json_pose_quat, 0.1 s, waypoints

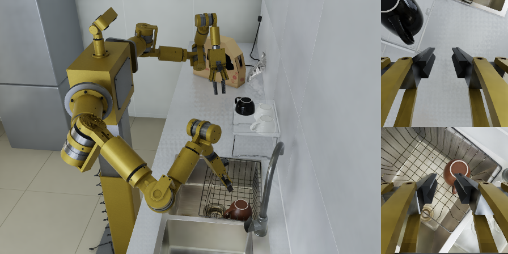R 507 -268 93, 35 23 -91, 57 -82 0, 31. L 451 317 213, 14 -37 -92, -94 -34 -1, 31. Camera 465 -1313 1093, -9 82 -56, 99 10 0
{"right": {"position": [0.507, -0.268, 0.093], "rotation": [0.062, -0.933, -0.290, -0.204], "gripper": 0.031}, "left": {"position": [0.451, 0.317, 0.213], "rotation": [0.113, 0.802, -0.562, 0.167], "gripper": 0.031}}

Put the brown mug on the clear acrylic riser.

{"right": {"position": [0.505, -0.295, 0.059], "rotation": [0.057, -0.938, -0.279, -0.200], "gripper": 0.033}, "left": {"position": [0.449, 0.315, 0.210], "rotation": [0.118, 0.790, -0.582, 0.155], "gripper": 0.033}}
